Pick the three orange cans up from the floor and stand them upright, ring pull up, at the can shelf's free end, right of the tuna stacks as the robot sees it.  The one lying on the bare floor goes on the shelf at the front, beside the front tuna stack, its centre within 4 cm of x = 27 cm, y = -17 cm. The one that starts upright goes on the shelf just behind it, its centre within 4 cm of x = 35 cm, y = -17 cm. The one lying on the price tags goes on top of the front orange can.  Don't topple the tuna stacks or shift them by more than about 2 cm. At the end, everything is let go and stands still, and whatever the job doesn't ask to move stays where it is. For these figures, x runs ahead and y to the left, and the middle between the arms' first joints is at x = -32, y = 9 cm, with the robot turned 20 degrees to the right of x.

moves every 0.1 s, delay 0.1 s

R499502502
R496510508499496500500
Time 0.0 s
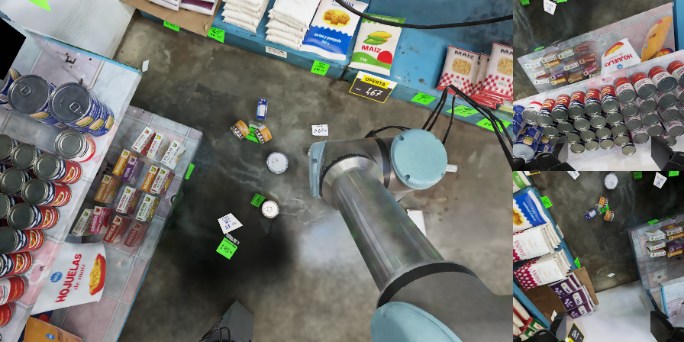C580 R513613355462588527437497423088 L397610212463588530437499422088

R491521517498492499500
R485538527497487499500
R478555536496481499500
R470574542494476499500
R464593544493471499500
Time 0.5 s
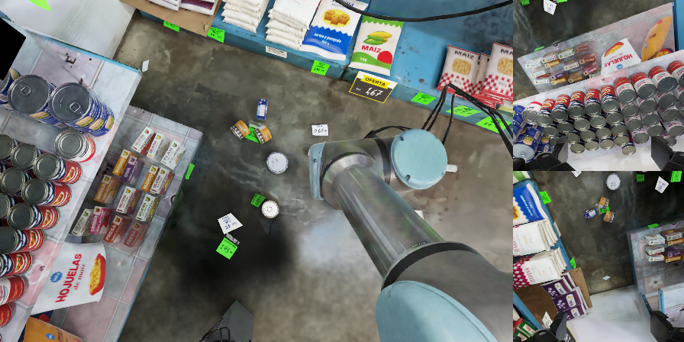C580 R510621361460589521445495417088 L397610212463588530437499422088

R458612541492467500500
R466592529494473500500
R463605522494471501500
R460620512493468502500
R468598507495474502500
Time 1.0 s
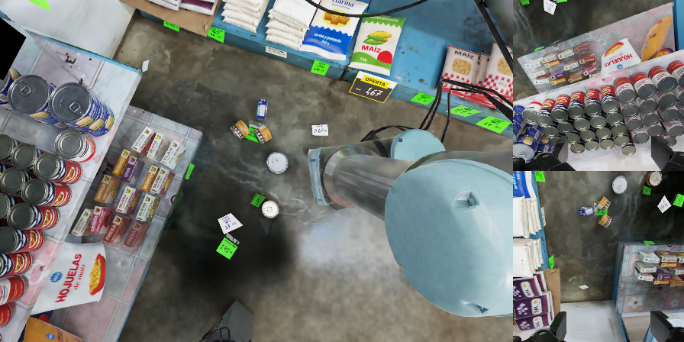C580 R499650372457590502472489405088 L397610212463588530437499422088

R464616496494470504500
R462631483493467505500
R470607482494474505500
R469622468493470506500
R470631451493468508500
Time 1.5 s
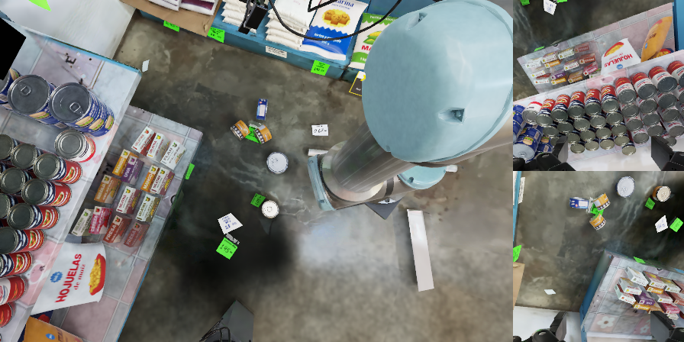C580 R488685371456588483503482402088 L397610212463588530437499422088

R477606457494474507500
R478616440493471508500
R482620425492470510500
R487595436494476508500
R491599422493474510500
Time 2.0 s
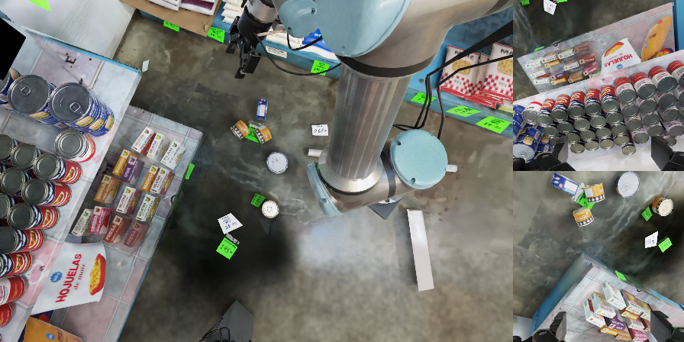C580 R480720356458583464534477409088 L397610212463588530437499422088

R496598410493474511500
R499576426494479509500
R503577416494479510500
R507572411493479511500
R511570404493479512500
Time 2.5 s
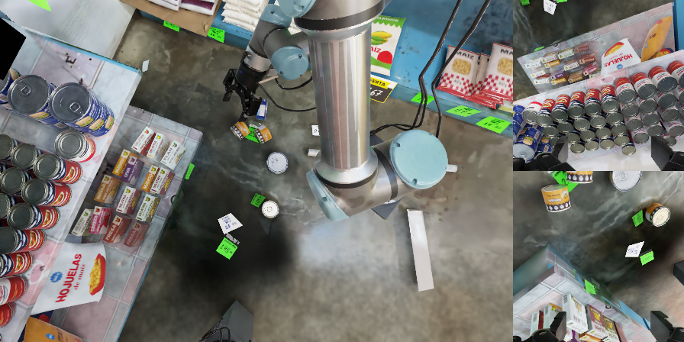C580 R479747333461576448557476422088 L397610212463588530437499422088

R513563404493479512500
R515553411494482511500
R514541425495485509500
R511528444496489506500
R508517464497493504500
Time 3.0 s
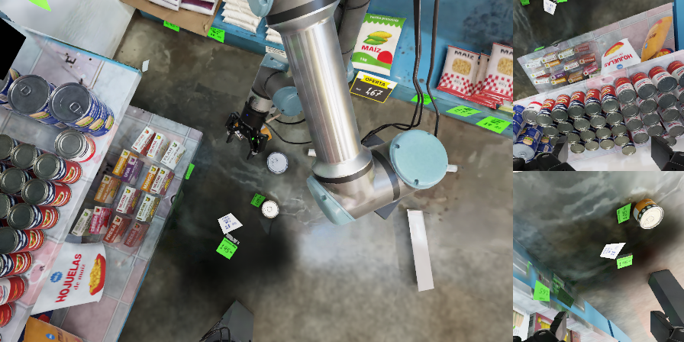C580 R483765307464568436574478436088 L397610212463588530437499422088

R505510479498496502500
R503505489
R501502494
R501501497
R500501498
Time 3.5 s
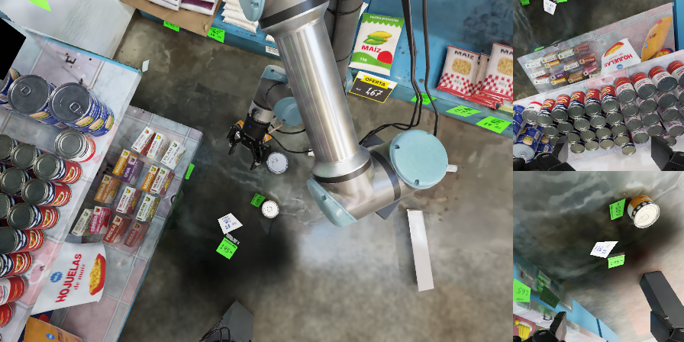C580 R484768300466566433577479440088 L397610212463588530437499422088

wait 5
R501506498501499501500
R506524491503494502500
R513550480507486504500
R523579466510478505500
R534603450512470507500
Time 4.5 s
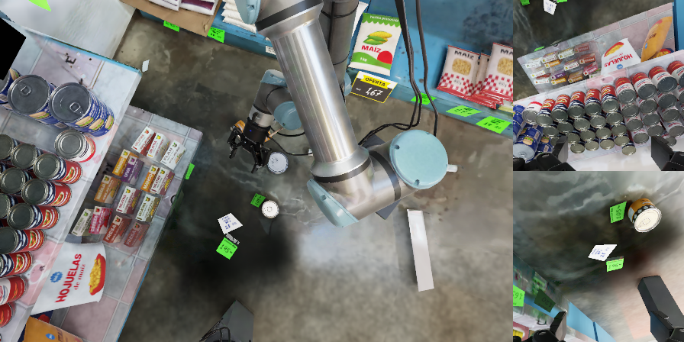C580 R486774297468566432581482444088 L397610212463588530437499422088

R546619437514465508500
R539595447511471507500
R547595441510470507500
R551588439509471507500
R553582439509473506500
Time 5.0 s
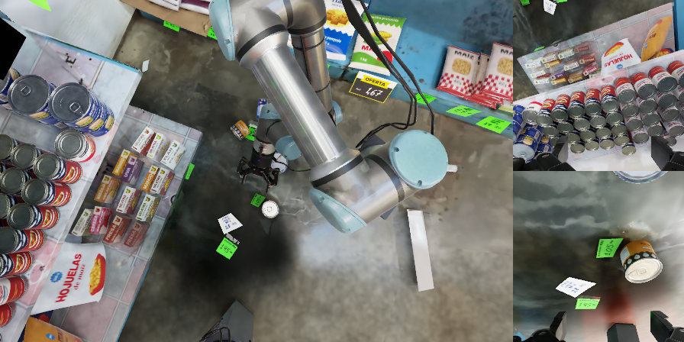C580 R497804281484573433595494470088 L397610212463588530437499422088

R546566448507477505500
R533545464505484503500
R521526478503490502500
R511514489502495501500
R506507495
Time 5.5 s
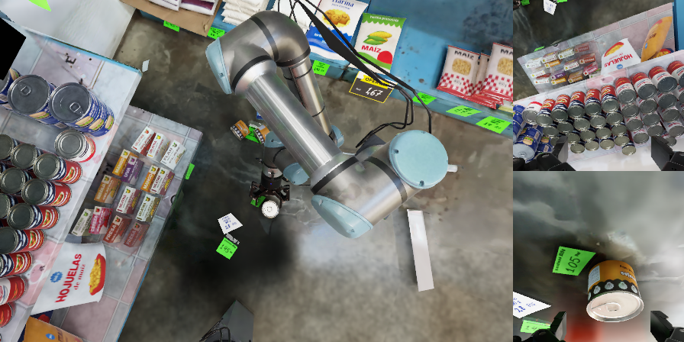C580 R509822268494577436600499491088 L397610212463588530437499422088

R503503498
R501502500
hold
hold
hold
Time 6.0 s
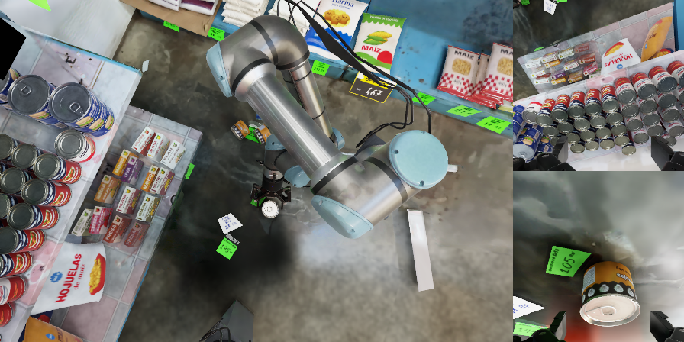C580 R510823267495577437600500492088 L397610212463588530437499422088

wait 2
R500503499
R500507497
R500510496
R501512495
R501512496
R501512496
R501511496
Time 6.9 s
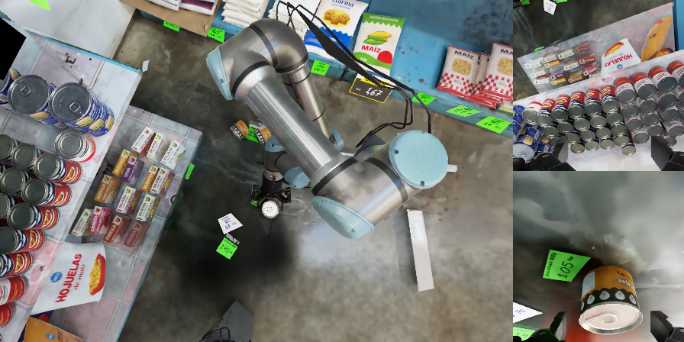C580 R510826266495577437600500492088 L397610212463588530437499422088

R500510496
R500509497
R500508497
R500507497
R500507497
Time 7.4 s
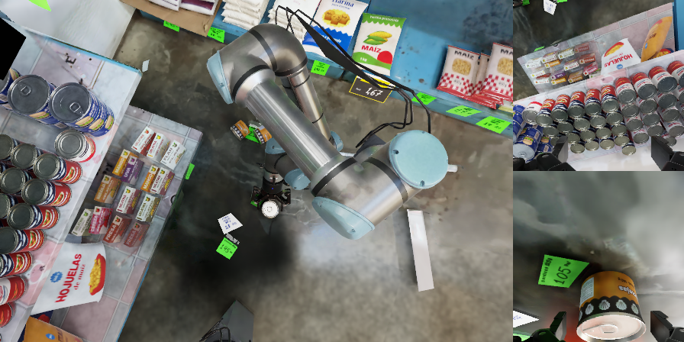C580 R510829265495577437600500492088 L397610212463588530437499422088

R500506498
R501505498
R501505498
R501504498
R500504498
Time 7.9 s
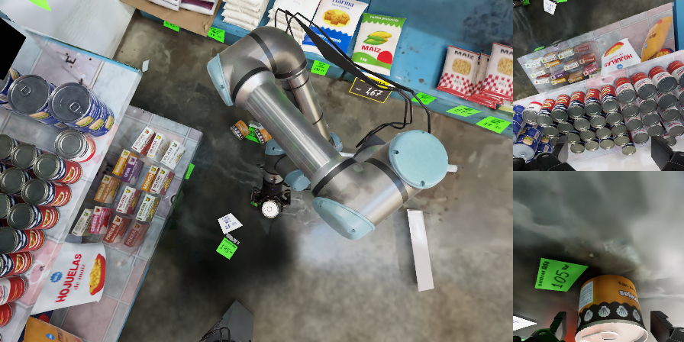C580 R510831264495577437600500492088 L397610212463588530437499422088

R500504498
R500504498
R500504498
R500504498
R500504498
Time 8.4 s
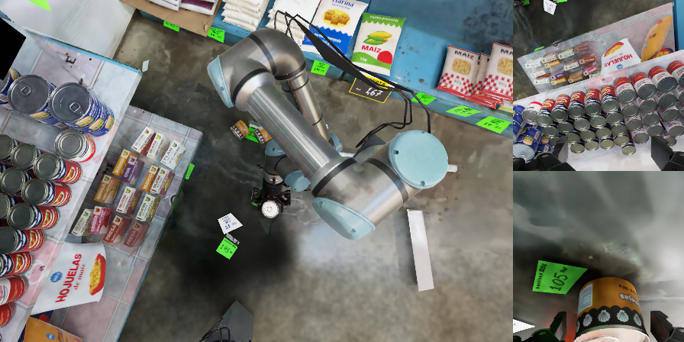C580 R510832264495577437600500492088 L397610212463588530437499422088

R500504498
R500504498
R500503499
R500502499
hold
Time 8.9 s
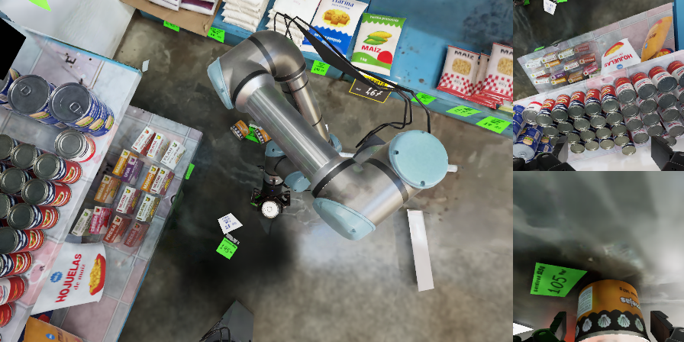C580 R510833264495577437600500492088 L397610212463588530437499422088

hold
hold
R501500499500500500460
R500500500500500500460
R500500500500500500460
hold
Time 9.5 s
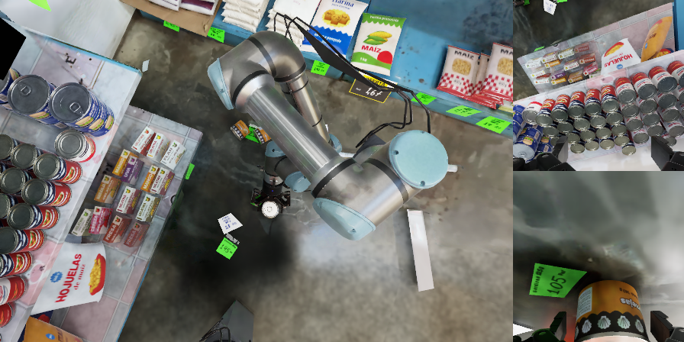C580 R510834264495577437600500492084 L397610212463588530437499422088

R500494500500500500460
R500488500500500500460
R500482500500500500460
R500478501500500500460
R500476501
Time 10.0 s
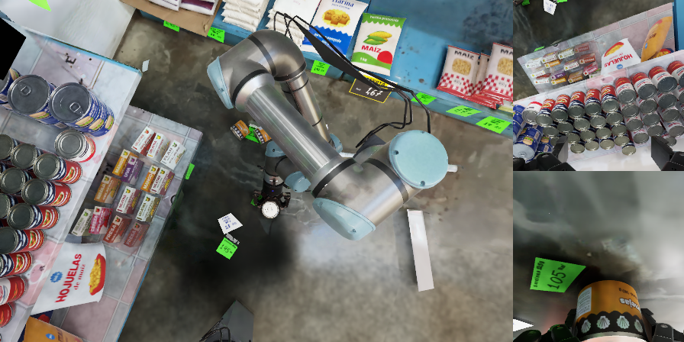C580 R511831263495577436600500492067 L397610212463588530437499422088

R500475501
R499479502
R499484502
R499490502
R499494502
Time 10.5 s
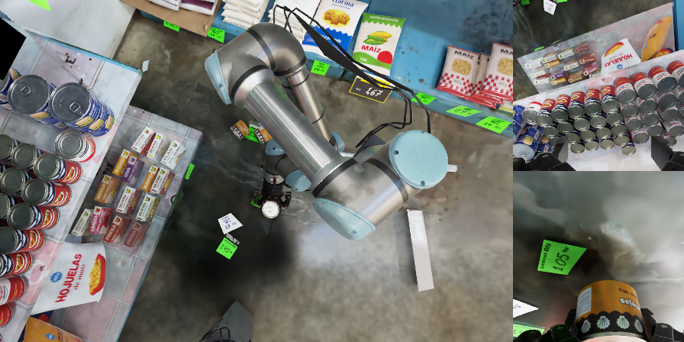C580 R511825263495577436600500492067 L397610212463588530437499422088

R499497501
R499498501
hold
hold
hold
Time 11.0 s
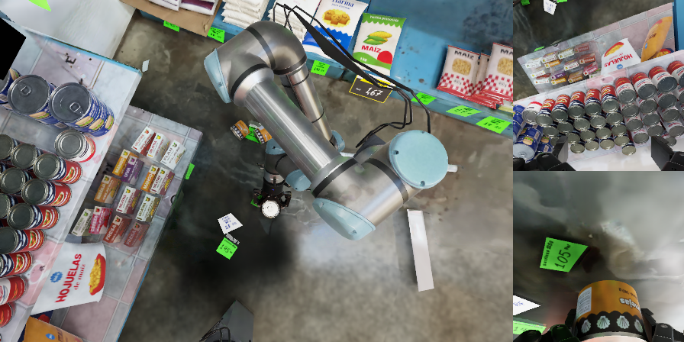C580 R511824263495577436600500492067 L397610212463588530437499422088

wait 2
R498500503
R491497511500502500490
R480492524501505499490
R465485540501508499490
R451476557502511498490
R438465572502514498490
R427452585502517498490
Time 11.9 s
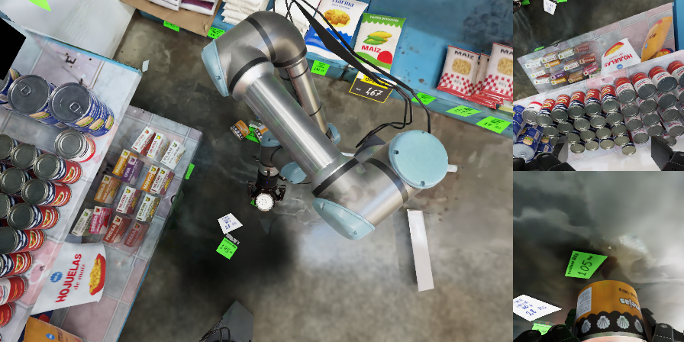C580 R503821272492578437599499487067 L397610212463588530437499422088

R418437596502520498490
R435447576502516498490
R432434581502518498490
R429418585501519498490
R444432568501516499490
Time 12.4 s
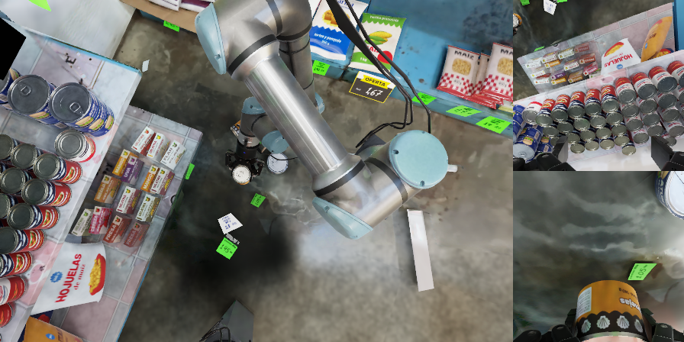C580 R481805296483579441595497469067 L397610212463588530437499422088

R438413575501518499490
R436396577500520499490
R450413561500516499490
R447394564499518499490
R448377562499520499490
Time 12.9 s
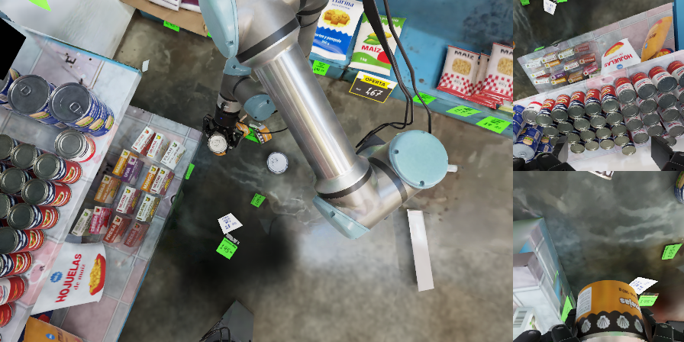C580 R463778318474580446588496452067 L397610212463588530437499422088

R460399549499516500490
R460382548499518500490
R464370543498519500490
R473395533498515500490
R475382529498516500490
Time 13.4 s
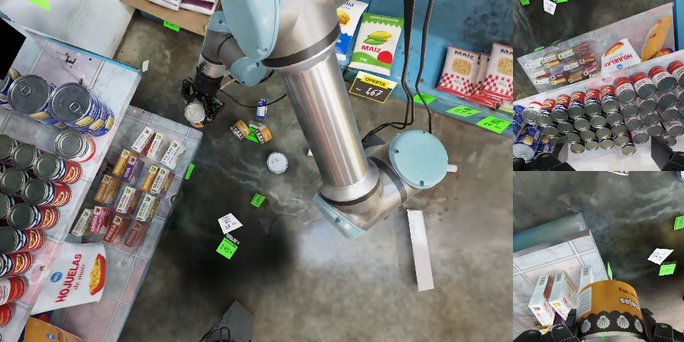C580 R449744334464579451577495436067 L397610212463588530437499422088

R479376523497516501490
R485401516498513501490
R488394512497514501490
R492395507497514501490
R494394503497514501490
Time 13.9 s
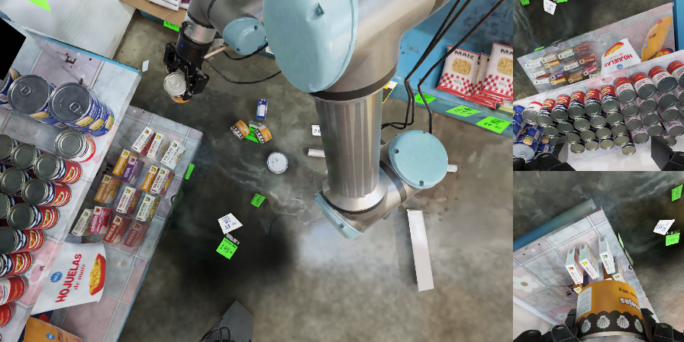C580 R443711340457578455566494426067 L397610212463588530437499422088

R497400499497513501490
R499415497497510501490
R500436496498508501490
R501458497499505500490
R501476499
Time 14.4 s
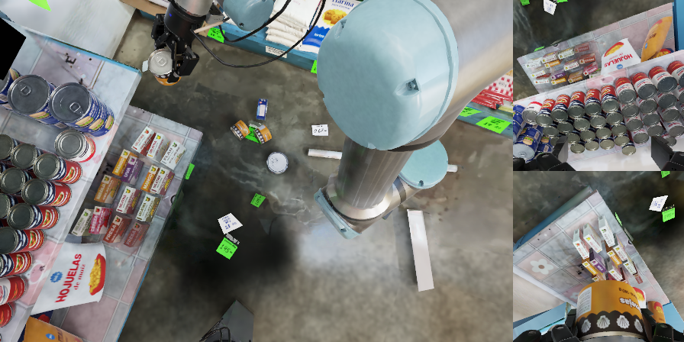C580 R442684340451576458557492418067 L397610212463588530437499422088

R500487500
R500494501
R500497501
hold
hold
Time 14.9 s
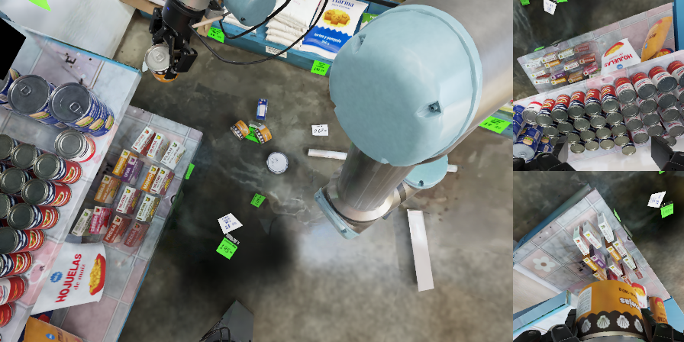C580 R443680339450576459555492417067 L397610212463588530437499422088

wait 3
R489500504
R461501511501501500490
R421503518503502501490
R380508518504504501490
R395507513503503501490
R378512504503504502490
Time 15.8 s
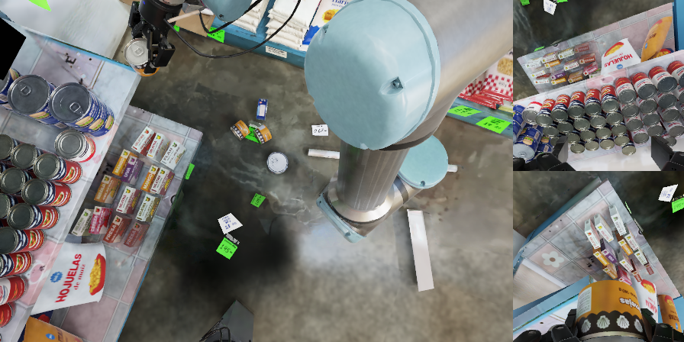C580 R427679343449577462554494416067 L397610212463588530437499422088

R378515494502504503490
R392515489502503503490
R421512489501502503490
R451509491
R474506494
